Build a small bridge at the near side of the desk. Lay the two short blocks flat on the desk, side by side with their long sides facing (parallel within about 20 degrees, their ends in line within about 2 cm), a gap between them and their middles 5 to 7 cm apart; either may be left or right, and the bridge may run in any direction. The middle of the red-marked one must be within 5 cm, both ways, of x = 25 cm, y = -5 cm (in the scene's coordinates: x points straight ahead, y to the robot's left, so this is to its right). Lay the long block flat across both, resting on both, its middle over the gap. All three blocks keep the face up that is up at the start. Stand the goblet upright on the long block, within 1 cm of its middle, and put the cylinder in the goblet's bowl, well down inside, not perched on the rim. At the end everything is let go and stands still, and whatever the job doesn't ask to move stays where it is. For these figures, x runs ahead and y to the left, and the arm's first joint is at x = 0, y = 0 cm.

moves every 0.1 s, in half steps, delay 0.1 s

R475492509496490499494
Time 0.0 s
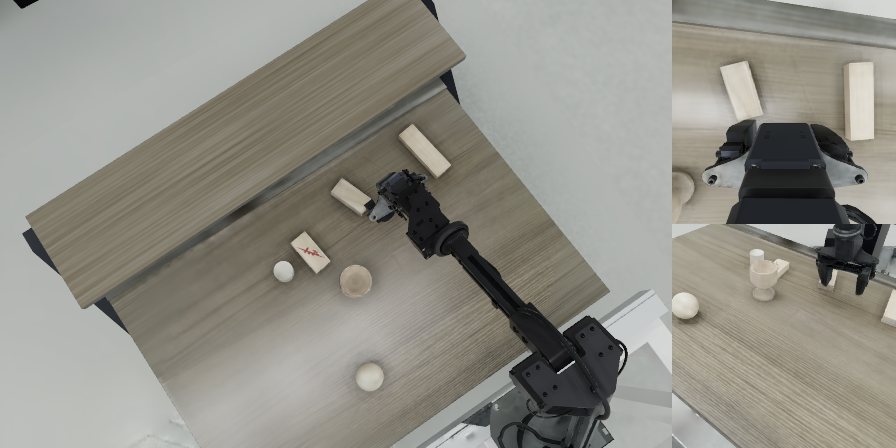C579 R519726305495597525421512440056

R455484513491480498494
R454488510491482498495
R460496502488484496500
R457500494485482493500
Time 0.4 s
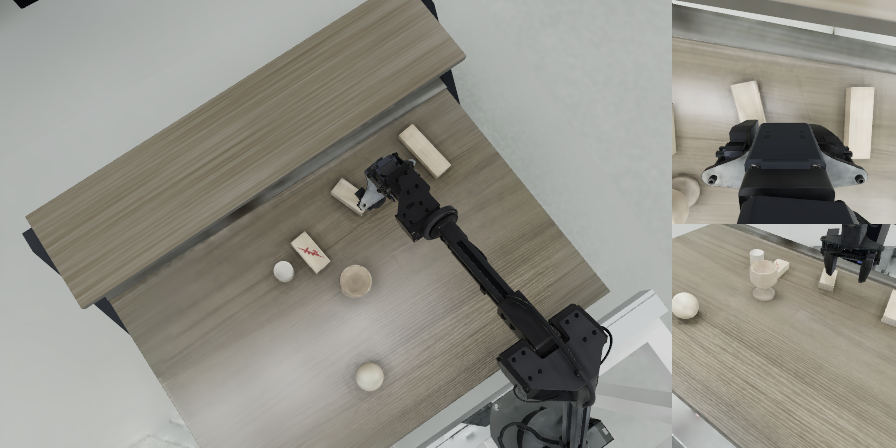C579 R515724308494598520426509434052

R458502495488482493500
R465502493489484494500
R471502488489486494500
R474500487491486493500
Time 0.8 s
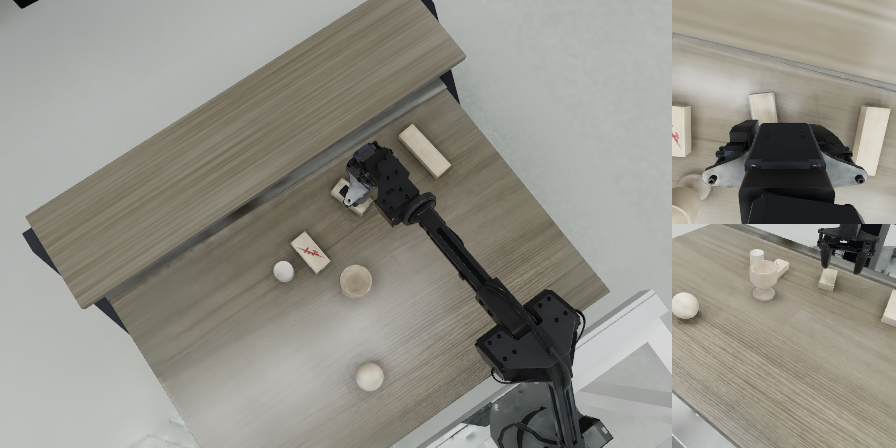C579 R509723309497599511432506427051

R476498486489486491500
R476500486488486493500
R476500486489488494500
R480502487492490494500
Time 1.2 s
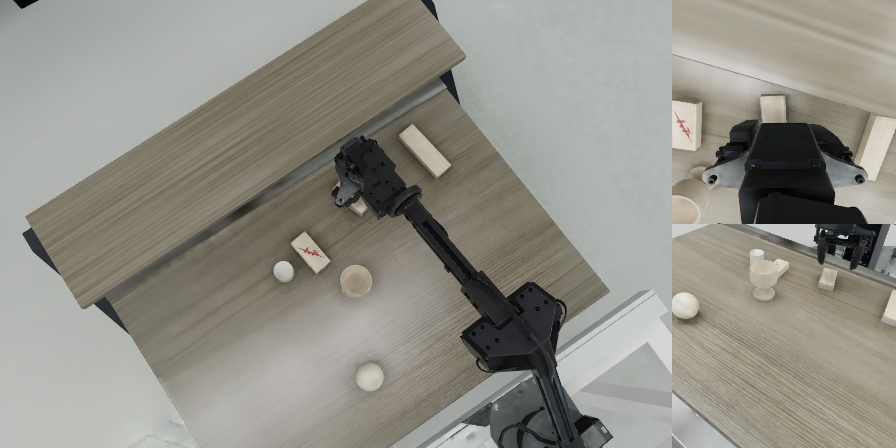C579 R506723308500600504437503422051

R484500488495492496500
R487500490498494499500
R489498491
R492498491
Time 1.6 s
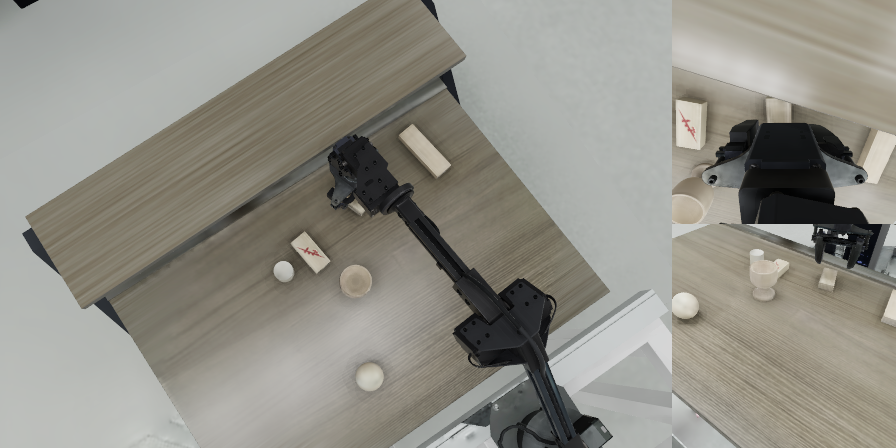C579 R505723308502600501439502421051

R492498491
R492498491
R493498492
R497500495
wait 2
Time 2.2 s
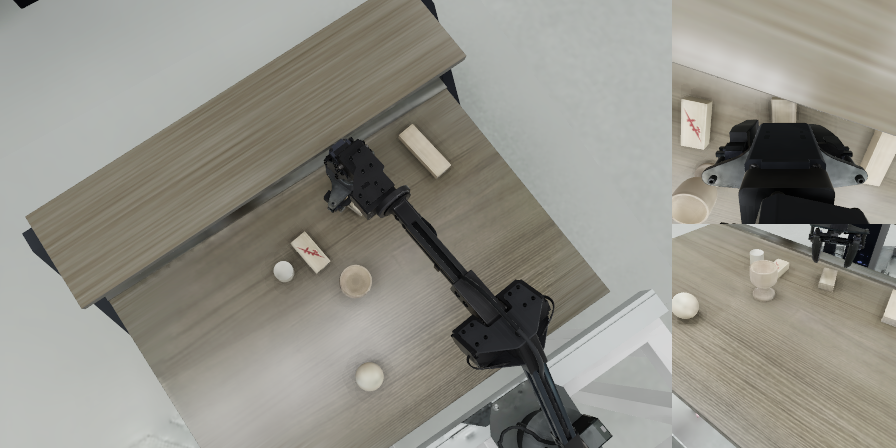C579 R504723307502600501440502420051

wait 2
R506516492
R511532486503502500500
R504544498
R493542515
R494536513
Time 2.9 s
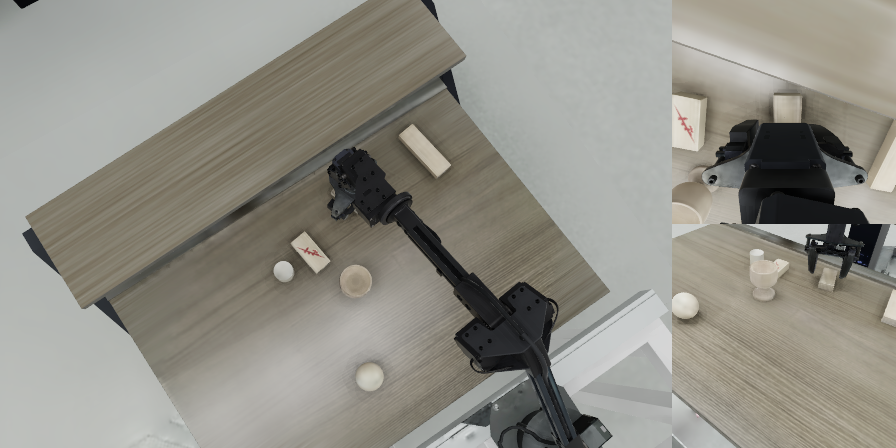C579 R505729305502600501441502420051

R499538504500502497500
R502518501501502498467
R500508503503500500467
R499502504502500501479
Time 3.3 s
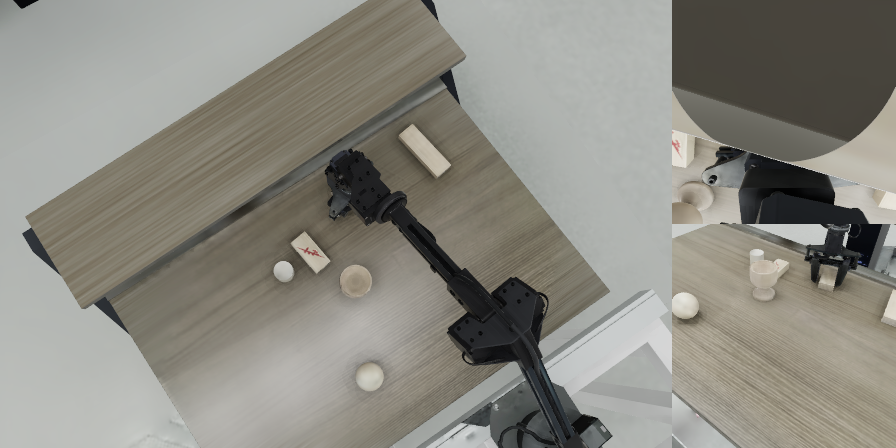C579 R504733306503600500441502420034

R500502503502500501490
R500502503503502500490
R500502503503502500490
R498474506503500502490
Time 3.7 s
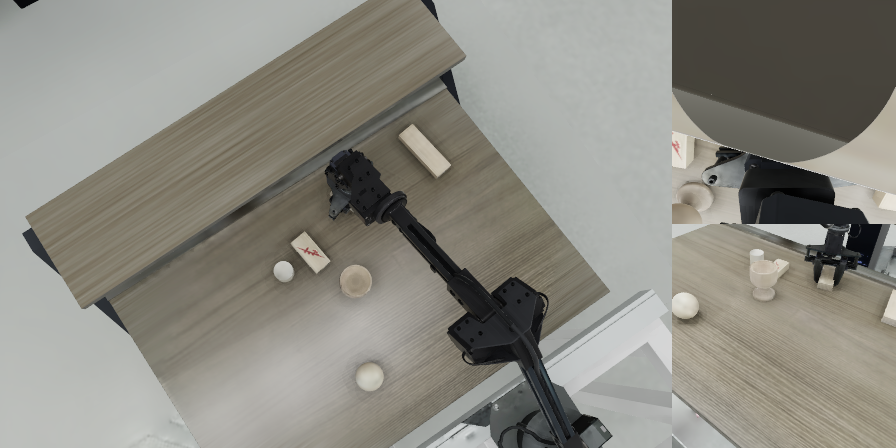C579 R504733306502600501441502420029

R495446509505500504490
R499444504
R503444500500502500490
R504466498
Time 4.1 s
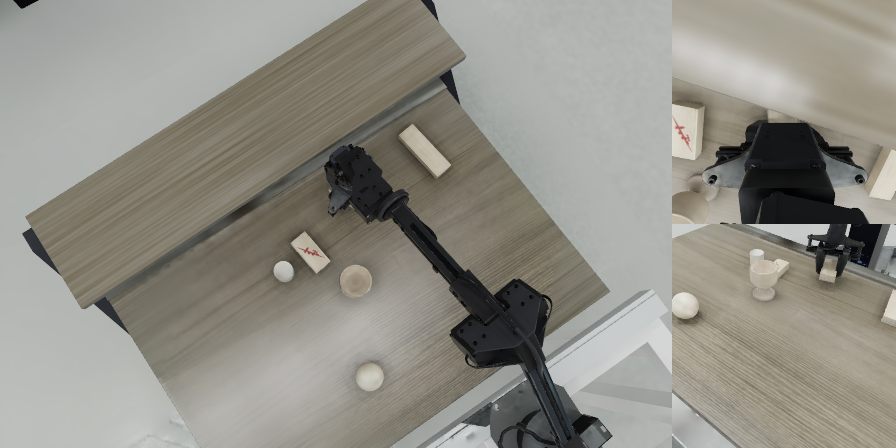C579 R504728306502600502441502420029

R500484500
R500494500
R502494501
R502494501
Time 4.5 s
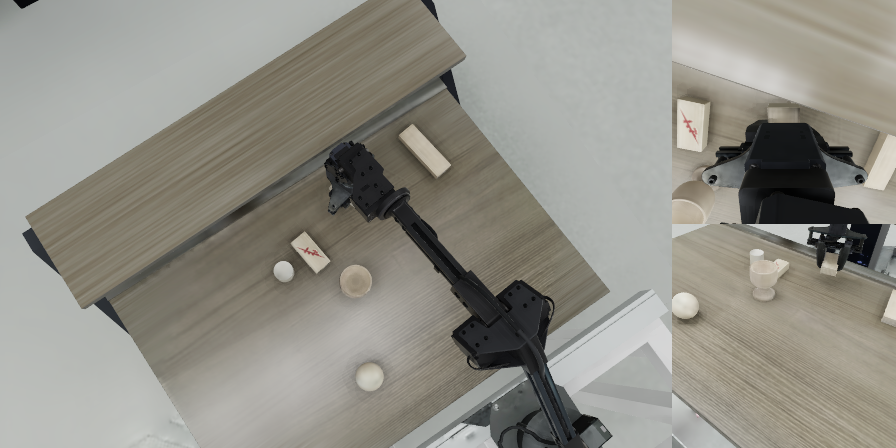C579 R504725306502600501441502420029

R501494498
R501496498
hold
hold
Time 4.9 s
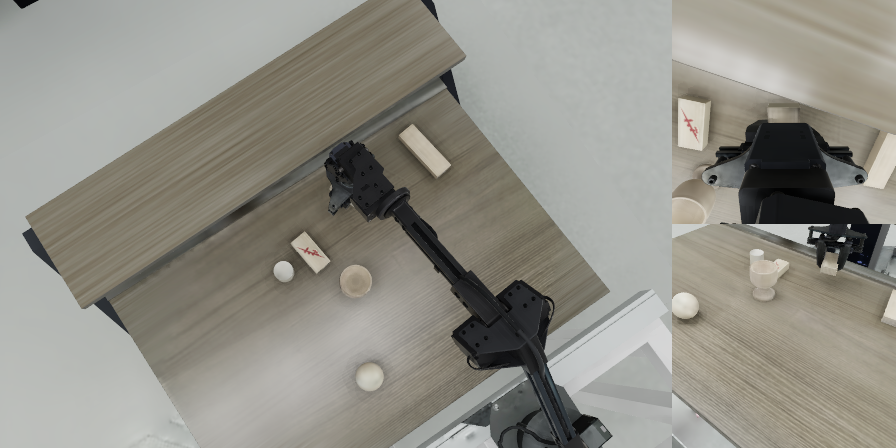C579 R504725306502600501441502420029

hold
R519496476498498499490
R537494453497494498490
R530492465
R530492465503496502490
R537496453503494502490
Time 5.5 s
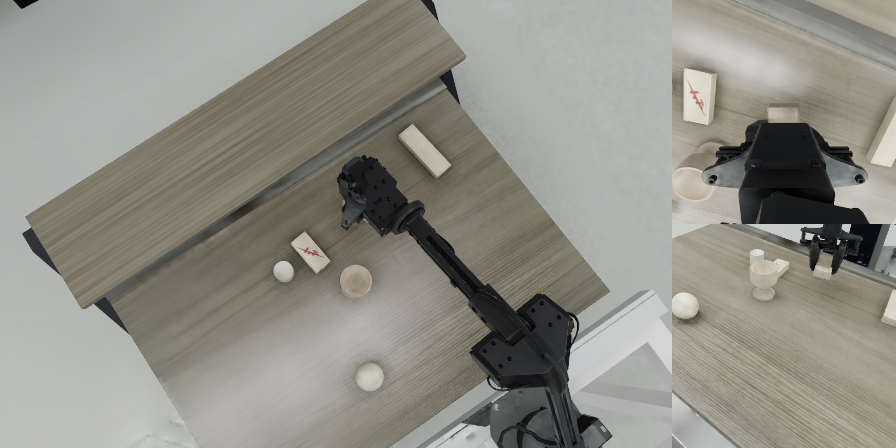C579 R509723299504600499441502419029

R544494443502492501490
R543494445503492502490
R546496445503494502490
R546500445502494501490
